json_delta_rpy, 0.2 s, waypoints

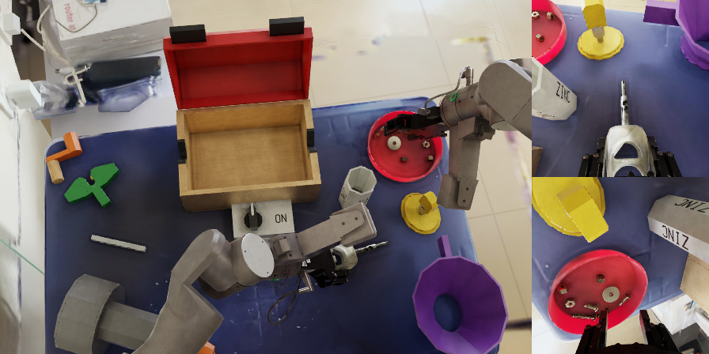R 557 -274 61, 27 32 -91, 12 92 36, 39. L 369 -136 29, 11 -64 -76, -99 -17 0, 47. Camera 153 12 988, 36 -5 -93, -14 -99 0

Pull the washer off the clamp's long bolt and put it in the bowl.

{"right": {"position": {"x": -0.1, "y": 0.3, "z": -0.2}, "rotation": {"roll": -0.1, "pitch": 0.0, "yaw": 0.0}, "grip": 0.57}, "left": {"position": {"x": -0.7, "y": 0.1, "z": -6.9}, "rotation": {"roll": 0.2, "pitch": 0.2, "yaw": -0.1}, "grip": 0.46}}
